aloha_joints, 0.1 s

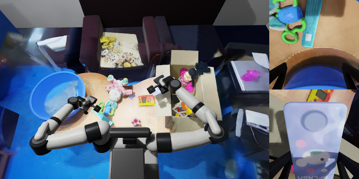R joints -99 81 -81 -126 3 7 -74, 355 -206 359, 19 -1 -98, 86 48 16, 68. L joints -68 102 -79 -129 -16 -10 -61, 273 314 201, 1 0 -100, -87 49 -1, 89. Camera -129 -30 1271, 46 1 -89, -1 -100 -1
[-1.184, 1.789, -1.385, -2.244, -0.272, -0.180, -1.069, 0.99, -1.727, 1.418, -1.405, -2.203, 0.051, 0.124, -1.292, 0.75]

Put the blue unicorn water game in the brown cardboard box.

[-1.184, 1.789, -1.385, -2.244, -0.272, -0.180, -1.069, 0.99, -1.734, 1.492, -1.405, -2.172, 0.105, 0.200, -1.281, 0.30]
